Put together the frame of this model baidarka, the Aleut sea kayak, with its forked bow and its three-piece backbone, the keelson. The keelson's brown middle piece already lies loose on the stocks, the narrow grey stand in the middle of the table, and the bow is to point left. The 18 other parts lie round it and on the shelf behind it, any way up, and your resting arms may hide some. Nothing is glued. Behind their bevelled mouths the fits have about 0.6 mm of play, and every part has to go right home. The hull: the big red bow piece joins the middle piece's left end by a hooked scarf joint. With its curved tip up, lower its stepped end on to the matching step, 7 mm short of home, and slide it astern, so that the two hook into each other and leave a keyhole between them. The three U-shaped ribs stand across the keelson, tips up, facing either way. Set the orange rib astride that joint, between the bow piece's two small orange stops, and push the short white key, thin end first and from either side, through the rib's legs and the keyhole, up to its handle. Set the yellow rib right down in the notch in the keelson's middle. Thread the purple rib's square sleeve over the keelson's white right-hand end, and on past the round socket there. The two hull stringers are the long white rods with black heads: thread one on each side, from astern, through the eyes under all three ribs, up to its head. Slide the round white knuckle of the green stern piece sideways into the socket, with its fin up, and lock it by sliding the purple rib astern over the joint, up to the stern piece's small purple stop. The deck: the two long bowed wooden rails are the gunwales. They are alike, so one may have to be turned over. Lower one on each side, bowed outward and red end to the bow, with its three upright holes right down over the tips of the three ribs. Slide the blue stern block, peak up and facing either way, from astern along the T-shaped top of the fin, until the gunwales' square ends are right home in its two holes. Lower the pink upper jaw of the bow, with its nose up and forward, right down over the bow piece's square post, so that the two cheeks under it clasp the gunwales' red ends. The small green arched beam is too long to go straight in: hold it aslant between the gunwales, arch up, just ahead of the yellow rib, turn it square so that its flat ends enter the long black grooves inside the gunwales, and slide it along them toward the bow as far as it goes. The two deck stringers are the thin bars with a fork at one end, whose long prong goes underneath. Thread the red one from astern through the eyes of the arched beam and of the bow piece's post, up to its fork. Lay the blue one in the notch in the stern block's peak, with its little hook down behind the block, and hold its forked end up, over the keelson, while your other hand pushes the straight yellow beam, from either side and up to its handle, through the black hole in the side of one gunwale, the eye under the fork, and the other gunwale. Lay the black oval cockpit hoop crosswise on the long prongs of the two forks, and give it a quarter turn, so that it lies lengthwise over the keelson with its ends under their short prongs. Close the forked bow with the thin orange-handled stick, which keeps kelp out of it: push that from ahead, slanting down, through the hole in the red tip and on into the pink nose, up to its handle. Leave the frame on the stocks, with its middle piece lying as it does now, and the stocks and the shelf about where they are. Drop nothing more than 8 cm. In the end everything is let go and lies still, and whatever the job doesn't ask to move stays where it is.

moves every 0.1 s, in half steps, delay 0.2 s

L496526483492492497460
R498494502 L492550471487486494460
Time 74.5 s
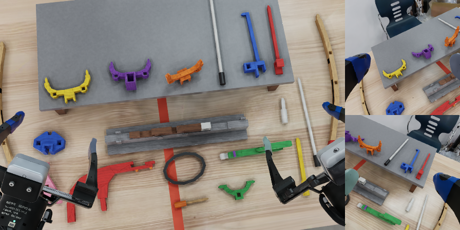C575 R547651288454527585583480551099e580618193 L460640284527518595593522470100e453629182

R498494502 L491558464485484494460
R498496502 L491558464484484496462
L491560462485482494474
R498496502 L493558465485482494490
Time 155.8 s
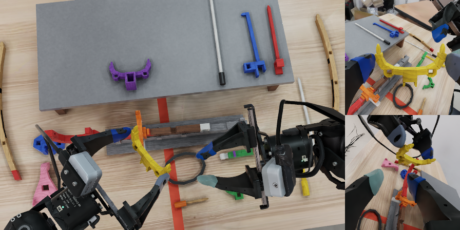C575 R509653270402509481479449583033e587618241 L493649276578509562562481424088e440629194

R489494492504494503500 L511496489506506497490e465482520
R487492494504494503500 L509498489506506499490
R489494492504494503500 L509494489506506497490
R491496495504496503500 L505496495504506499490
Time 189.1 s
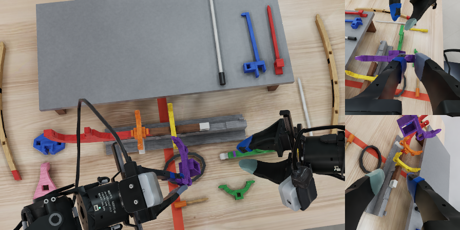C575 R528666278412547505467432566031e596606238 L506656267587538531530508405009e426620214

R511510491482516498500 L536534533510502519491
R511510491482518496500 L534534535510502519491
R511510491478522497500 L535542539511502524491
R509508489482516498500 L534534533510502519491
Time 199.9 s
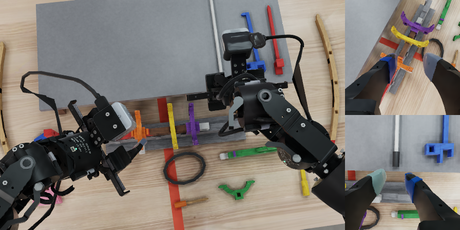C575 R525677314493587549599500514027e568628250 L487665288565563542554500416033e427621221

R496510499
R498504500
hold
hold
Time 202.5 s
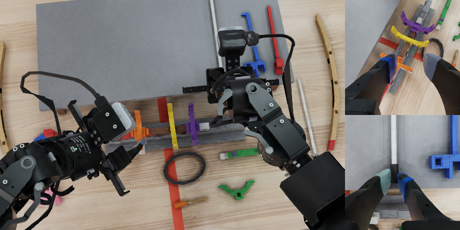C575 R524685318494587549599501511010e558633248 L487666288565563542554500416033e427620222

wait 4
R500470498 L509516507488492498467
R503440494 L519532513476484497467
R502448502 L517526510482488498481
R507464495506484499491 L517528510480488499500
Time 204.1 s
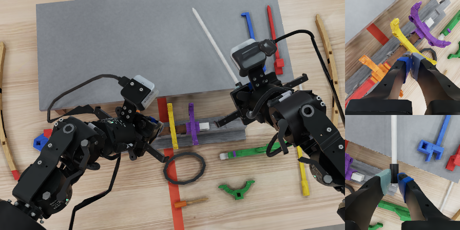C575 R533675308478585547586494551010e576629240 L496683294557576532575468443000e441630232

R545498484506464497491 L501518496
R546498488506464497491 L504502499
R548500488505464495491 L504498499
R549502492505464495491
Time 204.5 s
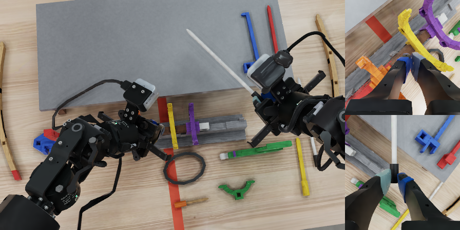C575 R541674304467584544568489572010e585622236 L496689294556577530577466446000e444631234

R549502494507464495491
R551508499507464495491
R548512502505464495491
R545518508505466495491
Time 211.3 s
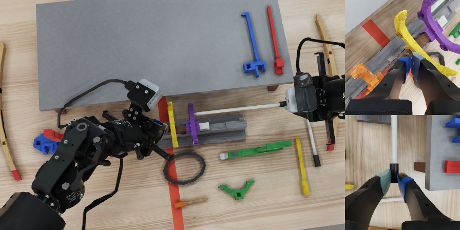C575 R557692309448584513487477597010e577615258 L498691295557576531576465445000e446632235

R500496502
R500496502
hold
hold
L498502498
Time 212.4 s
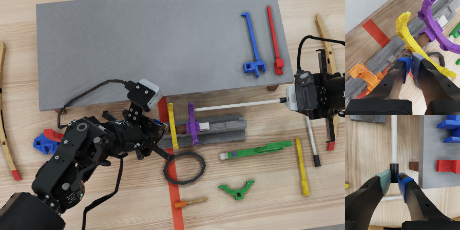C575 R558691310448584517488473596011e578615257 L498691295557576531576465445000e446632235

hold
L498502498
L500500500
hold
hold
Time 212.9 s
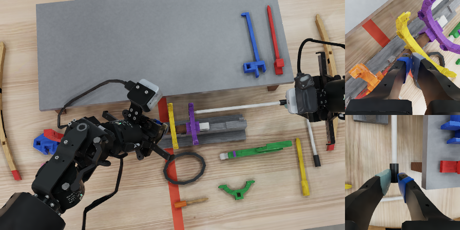C575 R557692309448584517487473595011e579615256 L498691295557576531576465445000e446632235

L500500500
L498500498
R494500499 L500498500
R488500498
R484500498 L500500500
R486500498
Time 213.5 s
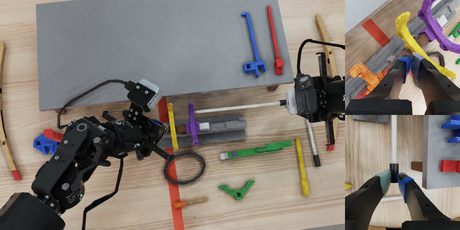C575 R557692309448584517488473595011e579615256 L498691295557576531576465445000e446632235

R486500496
R486500496
R482500496
R484500498
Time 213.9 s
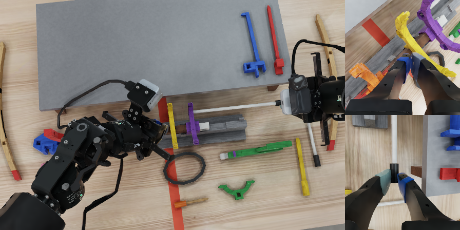C575 R555692309449584518488473595011e580615255 L498691295557576531576465445000e446632235

R500500500500500500491
R500500500
hold
hold
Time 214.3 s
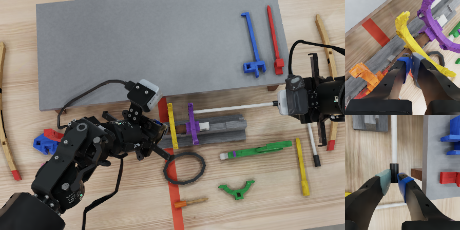C575 R554692309449584518488473595011e580615255 L498691295557576530576465445000e446632235

hold
hold
R494500499
R488500498500498502491
R482502500
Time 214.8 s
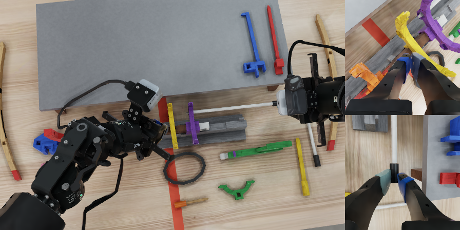C575 R554692309449584518488473595011e580615254 L498691295557576530576465445000e446632235

R484502500
R480502499
R482502498498498502491
R480502499 L500500500
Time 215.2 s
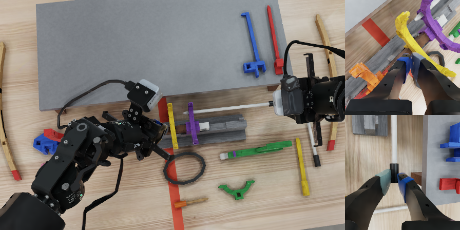C575 R552692309449584518488473595011e580616254 L498691295557576530576465445000e446632235

R482502500
R484500498
R490500499
R492500499
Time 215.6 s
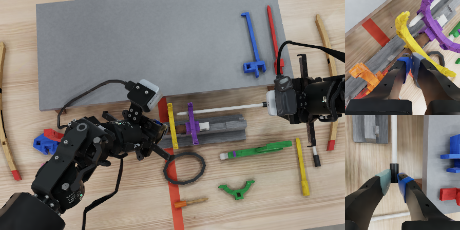C575 R549692308448584517488473596011e579616255 L498691295557576530576465445000e446632235

hold
hold
R492500499500500502508
R486500498
R482500498
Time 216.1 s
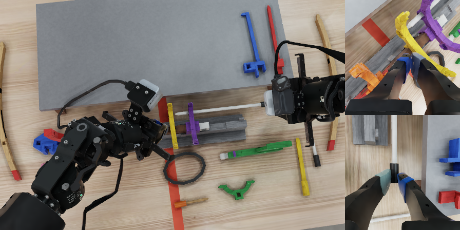C575 R548692308448584517487473596011e579616255 L498691295557576530576465445000e446632235

R484498500
R484498498 L500498500
R484500498
R480498497
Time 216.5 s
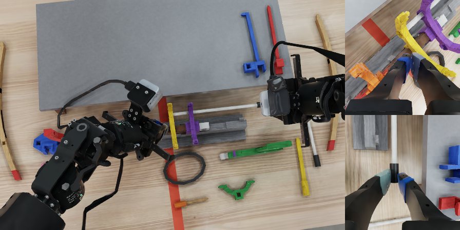C575 R546692308448584517488473596011e579617254 L498691295557576530576465445000e446632235

R486500498e499494508
R484498500e499492508
R486498500 L500500500
R484496502
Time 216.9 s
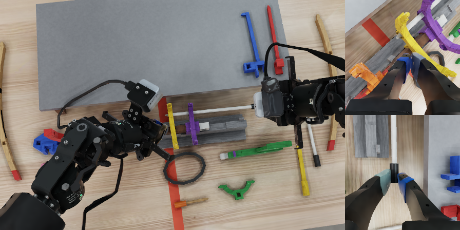C575 R543692307447583516489474596011e579617254 L498691295557576531576465445000e446632234

R488498500 L500502500
R486498500
R482498500
R478498499 L500504500
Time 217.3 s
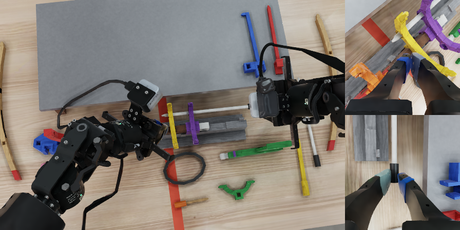C575 R542692307448584517488474596011e579617255 L498691295557576531576465445000e446632234

R484498500
R484498498
R484498498 L500500500
R480498497 L500498500
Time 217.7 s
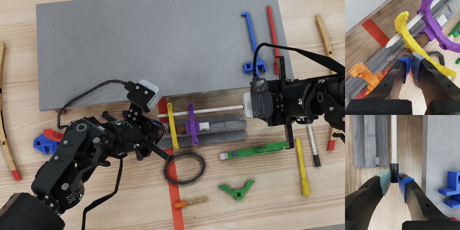C575 R539692307448584517488473596011e578617255 L498691295557576531576465445000e446632234

R484500500 L500496500
R484500500
R484500500 L500498502
R482498498 L502500502
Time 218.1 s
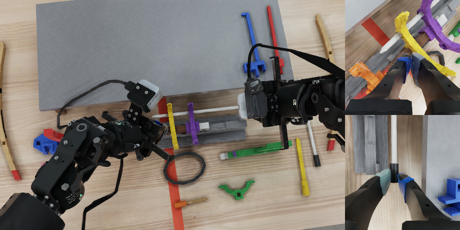C575 R536692307448584516488473596011e578618255 L497691294557576530576465445000e446632234

R484498498
R484498498 L502502502
R484500500
R478498497 L500500502
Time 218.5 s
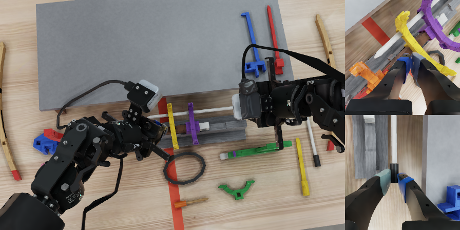C575 R534692307448584517488473596011e577618255 L497691294557576530576465445000e446632234

R482498498e499494508
R490498499e499492508 L500498502
L502496500
L502496502
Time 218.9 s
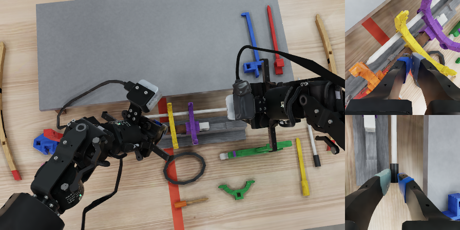C575 R532693306448584517489474596011e576618255 L497691294557576530576465445000e446632234

hold
L502498502
L502500502
R492500501
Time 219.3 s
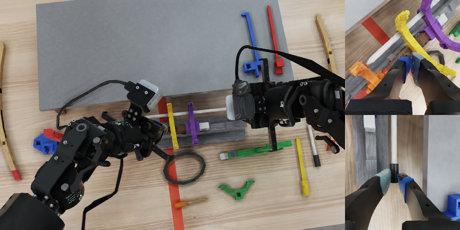C575 R532692306448584517488474596011e577618256 L497691294557577530576465445000e446632234

R488500498 L502502502
R486500498
R480500495
R478500495 L500500500
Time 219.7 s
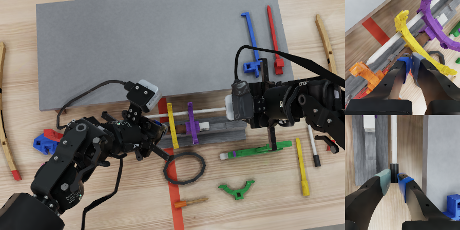C575 R531692306448584517488473596011e576618256 L497691295557576530576465445000e446632234

R484500498
R484500498 L500500502
R484500498500500498500
R484500498
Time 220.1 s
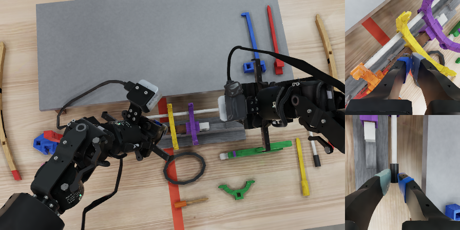C575 R528692306448584516487473595011e575618256 L497691294557576530576465445000e446632234

R484500496
R482500496
R482500496
R490500497 L498498502
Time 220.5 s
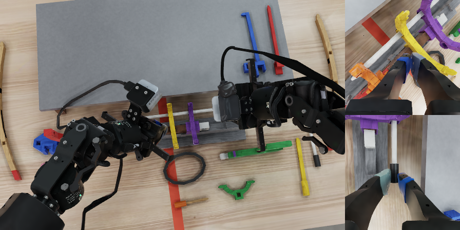C575 R526692306449584517487473595011e575619256 L497691295557576530576465445000e446632234

R496500497
hold
hold
hold
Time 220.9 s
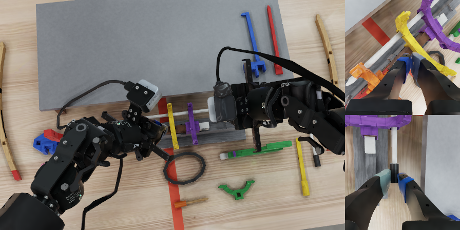C575 R524692305449584517487473595011e574619256 L497691295557576530576465445000e446632234

R492502499
R486500498
R482500498502500500500
R484500498
R486500498
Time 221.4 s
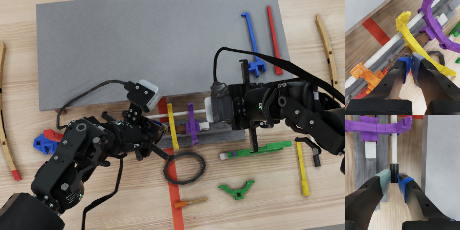C575 R523692305449584517487473595011e574620256 L497691295557576530576465445000e446632234

R488500500 L502500500
R486500500
R484500498 L500502500
R484500498
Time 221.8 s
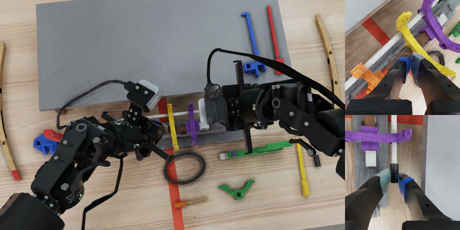C575 R520692305449584517487473595011e573620256 L497691295557576530576465445000e446632234

R486500498502498502500
R486500500
R486500498
R482500498
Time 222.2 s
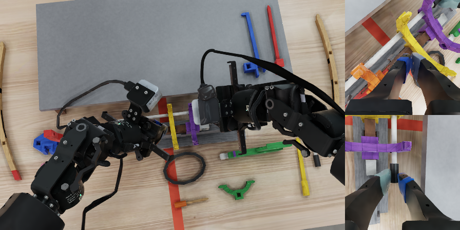C575 R518692305448584517487472595011e571621256 L497691295557576530576465445000e446632234

R478500497502500500500
R482500498 L500500500
R488498498
R494498499
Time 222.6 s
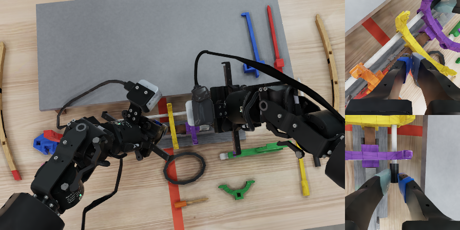C575 R515692304449584518486471595011e570622257 L497691295557576530576465445000e446632234

R496498499
R496500499
R496500499
R496498499 L500498500
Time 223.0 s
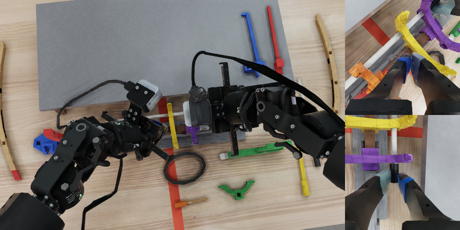C575 R514692304449584518486471595011e570622257 L497691295557576530576465445000e446632234

R496500499
hold
L502500500
hold
R498500500500500502514 L500502500
R498498500500500502506
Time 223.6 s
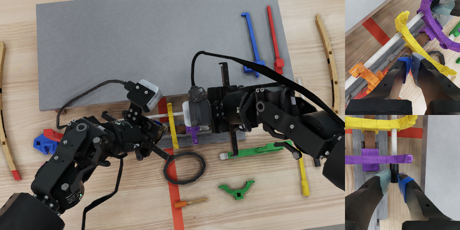C575 R514692304449584518486471595011e570622257 L497691295557577530576465445000e446632234

L498504500
R508504499
R506502499
R504502499 L498502500
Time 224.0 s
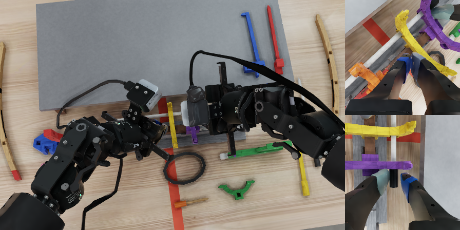C575 R513691304447583518487471595017e570622257 L497691295557576531576465445000e446632234

R504502501
hold
hold
L498500498
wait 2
L502502500
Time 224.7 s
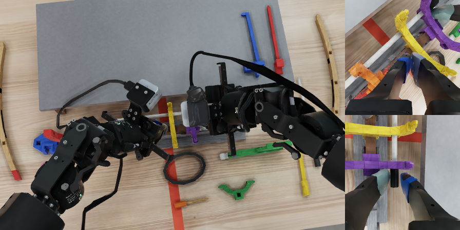C575 R513691304447583518487471595017e570622257 L497691295557576531576465445000e446632234

hold
R509470495
R515440490
R526440487499514504500 L498500500
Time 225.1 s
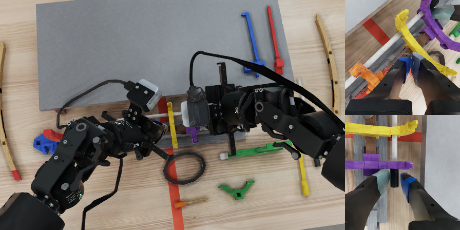C575 R513691304448583518487471595017e571622256 L497691295557576530576465445000e446632235

R533460482497530506500
R548492476494536503509e549482468
R548504474493536505509e542480469
R553512477494536503506 L500498498
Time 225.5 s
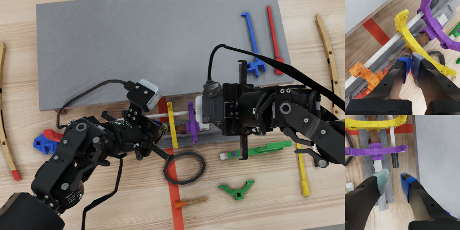C575 R520682301449583524501473596019e580619251 L497691295557576530576465445000e446632235

R552514475493536505500
R551514476493538505500 L500500498
R551514476494538503500
R552514475492538503500 L500502498
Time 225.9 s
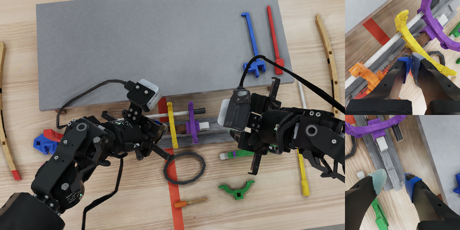C575 R530684297453582533527478594026e587616245 L497691295557577530576466445000e446632235

R551514476491538505500 L502502498
R553512479493538505500 L500504498
R551512476493536505500 L500506498
R550512476493536505500 L498506498
